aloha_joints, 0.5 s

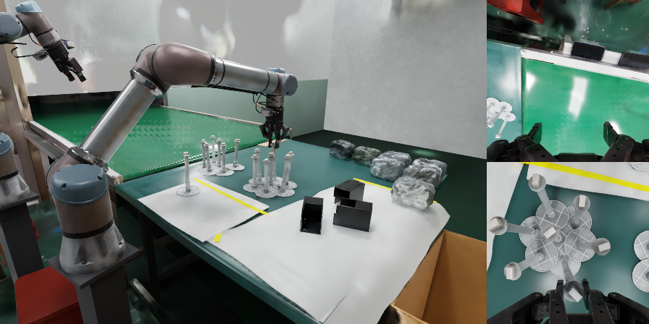R joints 73 -47 57 -99 -90 -16, 780 -406 153, -1 -1 -100, 0 100 -1, 29. L joints 72 -126 113 -103 -81 -16, 376 364 423, 47 1 -88, 0 100 1, 88. Camera -303 -982 489, 78 53 -32, 56 -83 0
[1.261, -2.197, 1.972, -1.798, -1.417, -0.272, 1.00, 1.272, -0.815, 0.991, -1.733, -1.574, -0.286, 0.33]

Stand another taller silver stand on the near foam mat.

[1.261, -2.197, 1.972, -1.798, -1.417, -0.272, 1.00, 1.295, -0.714, 0.809, -1.681, -1.553, -0.263, 0.00]
